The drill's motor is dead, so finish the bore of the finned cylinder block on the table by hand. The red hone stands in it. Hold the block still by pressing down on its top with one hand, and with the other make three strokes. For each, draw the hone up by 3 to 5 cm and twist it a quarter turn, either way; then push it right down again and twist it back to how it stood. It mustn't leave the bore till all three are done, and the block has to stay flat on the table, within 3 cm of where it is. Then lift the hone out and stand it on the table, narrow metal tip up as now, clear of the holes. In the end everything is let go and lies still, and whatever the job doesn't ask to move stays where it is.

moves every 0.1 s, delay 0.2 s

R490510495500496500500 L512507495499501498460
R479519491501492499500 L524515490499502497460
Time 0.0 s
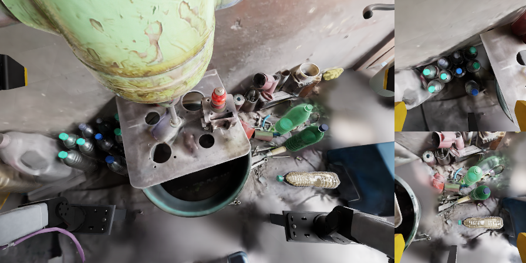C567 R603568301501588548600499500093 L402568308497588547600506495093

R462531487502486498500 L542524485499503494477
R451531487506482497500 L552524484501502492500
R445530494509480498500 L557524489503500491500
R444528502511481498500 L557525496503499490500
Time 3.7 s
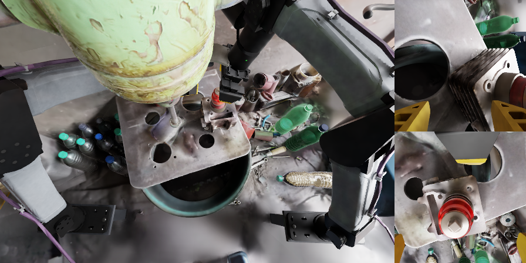C567 R520603325470595502506500600087 L497623336564575518576442470051

R496524498502500501485 L521519496501499501500
R493505503506500504493 L509513503503498501500
R492496506509500506500 L500510508503497501500
R493493507510501506500 L495510509503496501500
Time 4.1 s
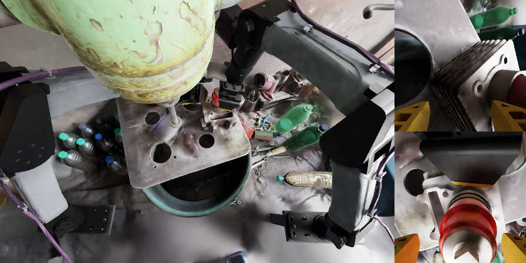C567 R521617322476597493506509599066 L505628332565575513574441468051

R495496504508501505500 L493514507502496502500
R495494504507500504500 L492516504501497503500
R494494505507501504500 L490519502500497504500
R495493504507501504500 L488521501500497504500
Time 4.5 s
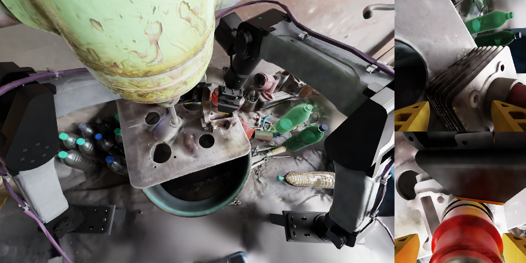C567 R520621322474597496505506600066 L507628333567573516573440466051

R496495502506501503500 L488522500500497504500
R496492502506501503500 L488521500500497504500
R496488503506501504500 L489520501500497504500
R497488503506501504500 L489520501500497504500
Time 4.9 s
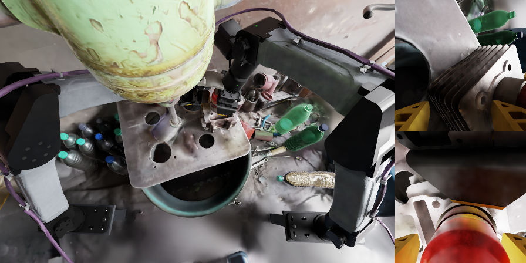C567 R520624323474596496505505600066 L506630333567573516573440466051

R497487502505501503500 L488521500499497504500
R497486502505501503460 L488521500499497505500
R497484502505501503460 L487521499498497505500
R497484501505501503460 L487521498498497506500
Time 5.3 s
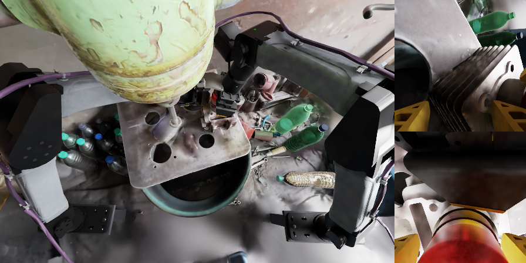C567 R520625323473596498505504600046 L507631333568571517572440466051

R497484500504501503460 L487521498498497506500
R498484500504501503460 L487521498498497506500
R498485500504501503490 L487521498498497506500
R498485500504500503490 L487520497497497506500
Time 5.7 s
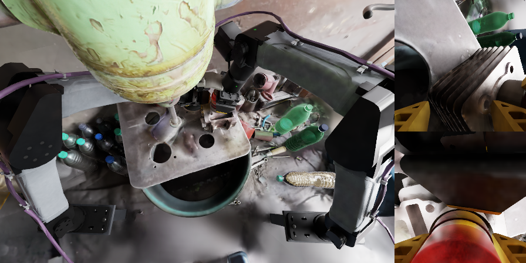C567 R520625323473596498505503600046 L507631334568571517572439465051

R497485501504501503490 L487521497497497506500
R497486502503500502490 L487521497497497506500
R497486501503500502490 L487520497497497507500
R497487501502500502490 L487520496496497507500
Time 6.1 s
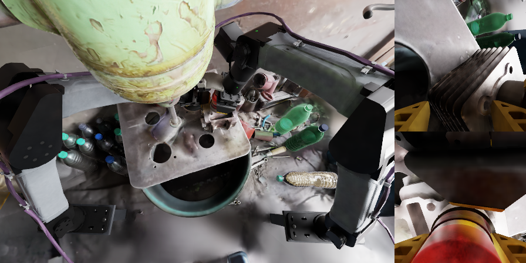C567 R520625323473596499506502600046 L507631334569570518571439464051

R497488502502500502490 L486520496496497507500
R497491502 L487520496496497507500
R497495502 L487520496496497507500
R497496502 L486520496496497507500
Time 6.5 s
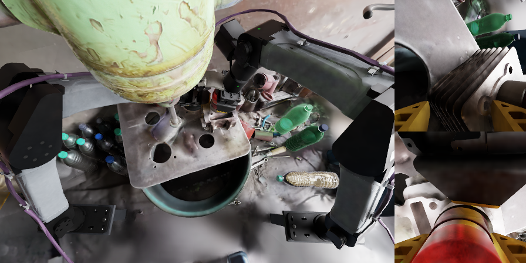C567 R520623323472596501506501600046 L507631334569570518571439464051

R497496502 L486520496496497507500
R497496502 L487520496496497507500
R497498502 L486520496496497507500
R498500501 L486520496496497507500
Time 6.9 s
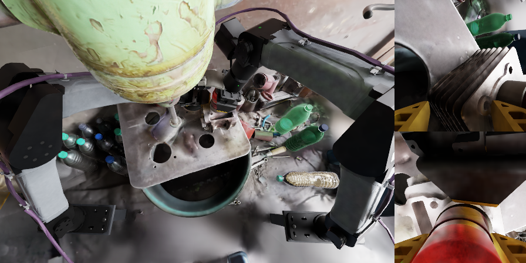C567 R520622323472596501506501600046 L507631334569570518571439464051

R498501501 L486520496496497507500
R498502501 L486520496496497507500
R498502501 L487520496496497507500
R499496501500502501490 L486520496496497507500
R500491500500505501490 L486520496496497507500
R500485501500517501490 L486520496496497507500
R500481501500529501490 L487520496496497507500
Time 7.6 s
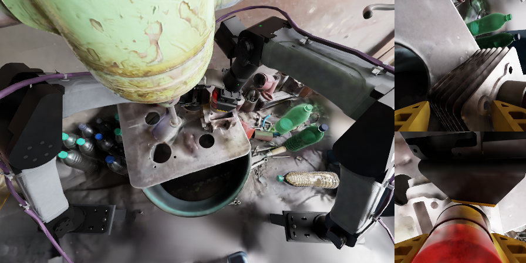C567 R520621323472596501507501600046 L507631334569570518571439464051

R501479501501541501490 L487520496496497507500
R501481501502549501490 L487520496496497507500
R501490502502555500490 L486520496496497507500
R501500504501558500490 L486520496496497507500
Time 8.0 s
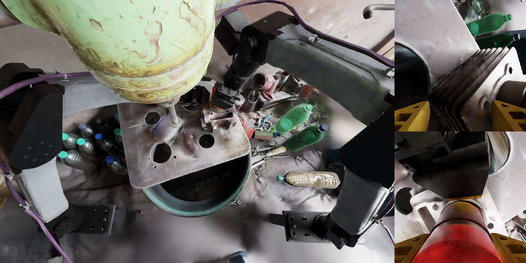C567 R519615323473596510539501592046 L507631334569570518571439464051

R502507505500561499490 L486520496496497507500
R503509505500562500490 L486520496496497507500
R504509505501561499490 L487520496496497507500
R504508505502560499490 L486520496496497507500
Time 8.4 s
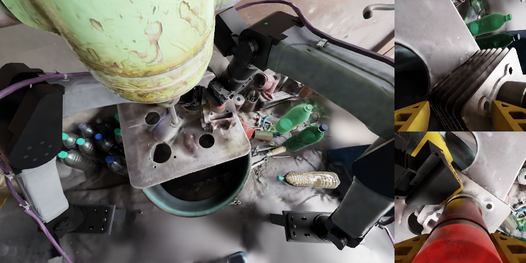C567 R518612323483596522581501558046 L507631334569570518571439464051

R504508505502553498490 L486520496496497507500
R504511505501547497490 L486520496496497507500
R504518506500532495490 L486520496496497508500
R504522506500520494490 L486520496496497508500
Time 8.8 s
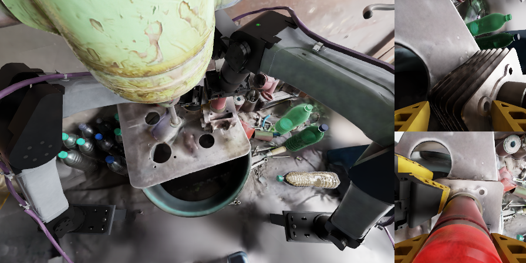C567 R517609323493595529599504510046 L507631334570570518571439464051

R503522506501511494490 L486520496496497508500
R503521506501506493490 L486520496496497508500
R502521506501504493490 L487520496496497507500
R502521506501502492490 L487520496496497507500
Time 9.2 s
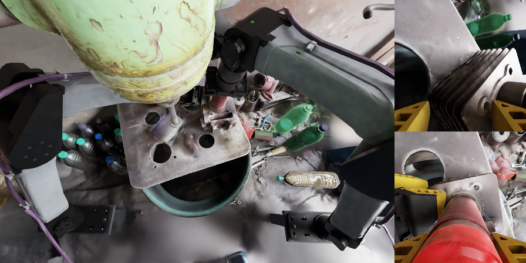C567 R518609323496596529600506495046 L507631334570570518570439464051

R502519505501501493490 L487520496496497507500
R503512505501501495490 L487520496496497507500
R504504505502501497490 L487520496496497507500
R505499505503501498490 L487520496496497507500
